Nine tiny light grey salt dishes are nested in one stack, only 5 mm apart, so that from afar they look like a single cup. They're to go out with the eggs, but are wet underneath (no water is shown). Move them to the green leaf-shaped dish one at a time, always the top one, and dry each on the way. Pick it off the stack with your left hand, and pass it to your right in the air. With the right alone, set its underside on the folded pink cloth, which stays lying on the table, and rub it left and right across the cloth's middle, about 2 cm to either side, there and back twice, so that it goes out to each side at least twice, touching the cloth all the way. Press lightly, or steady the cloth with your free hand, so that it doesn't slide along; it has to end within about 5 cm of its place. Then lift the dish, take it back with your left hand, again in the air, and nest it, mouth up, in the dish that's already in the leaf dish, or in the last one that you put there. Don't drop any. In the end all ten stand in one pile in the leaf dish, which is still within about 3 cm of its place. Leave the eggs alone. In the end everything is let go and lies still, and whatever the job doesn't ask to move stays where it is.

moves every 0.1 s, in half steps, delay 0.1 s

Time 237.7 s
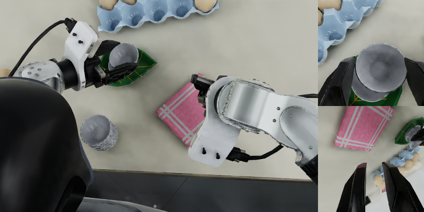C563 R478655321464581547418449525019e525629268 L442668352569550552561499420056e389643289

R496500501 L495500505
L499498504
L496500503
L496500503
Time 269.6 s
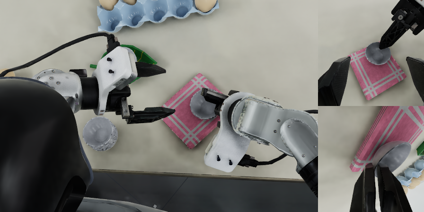C563 R480674324463579549418447523004e522634266 L464653324585550517520500402068e390639295

R473508498
R469510496
R477496495
R487480494
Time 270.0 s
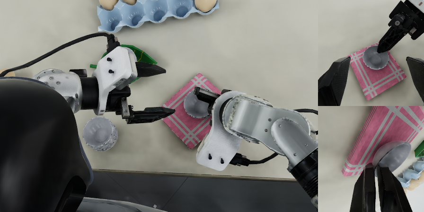C563 R477674325464580548418448524004e521635268 L464653324585550517520500402068e390639295

R487450496 L508508503
R484428500 L517514506
R488436502 L534528509
R494458499 L544536514
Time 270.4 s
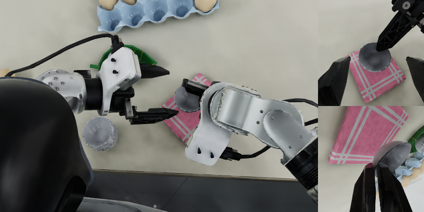C563 R474665325464580548417449524004e521634271 L465655324585550516520498402068e391640295

R500482498 L538532513
R502492498 L525524509
L513510506
L508502503
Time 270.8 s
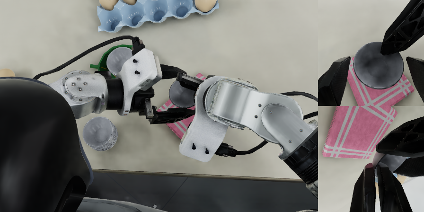C563 R473662325464581547418449524004e521633272 L471660325585550516520498402068e396642296

L506498503
L506496501
L504496501
L504494501
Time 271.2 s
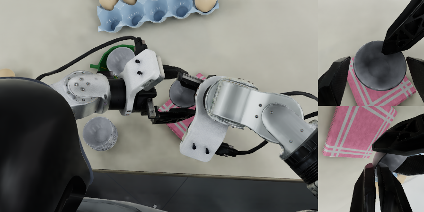C563 R473661325464581547418449524004e521633272 L471661326585550516520498402068e396642296

L504496499
L502496500
hold
hold
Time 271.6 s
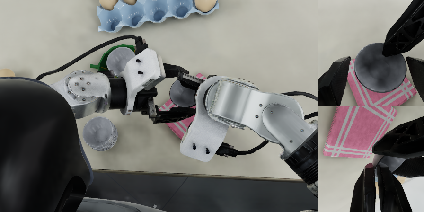C563 R474661325464581547418449525004e521633272 L472660326585550517520499402068e396642296

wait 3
L500498502
L500498502500500500477
L500498500500500500477
L498500500498500500488
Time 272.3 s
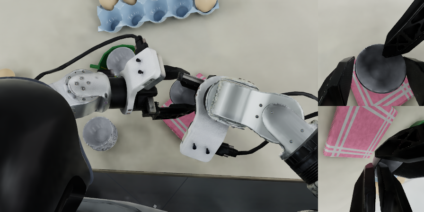C563 R474661325464581547418449525004e521633272 L472660326585550517520500402057e396642296

L498500500498500500490
L498500500500500500490
L500500500500500500490
R500500502500500500517
R500500502500500498517
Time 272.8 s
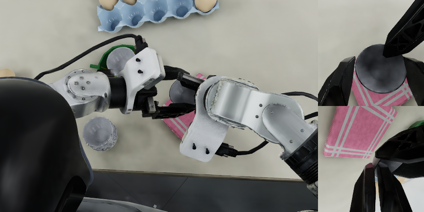C563 R473661325464581547418449525005e521633272 L472660326585550517520500402056e396642296

R500500500500500498511
hold
hold
hold
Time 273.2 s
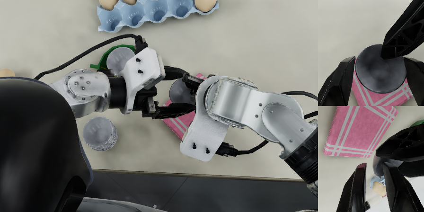C563 R474661325465581547417449525019e521633272 L472660326585550517520499402056e396642296

R507486491
R514468482
R515460478 L486498514500494500490
R511462480 L471496526500488500490
R506478487 L437494555500474500490
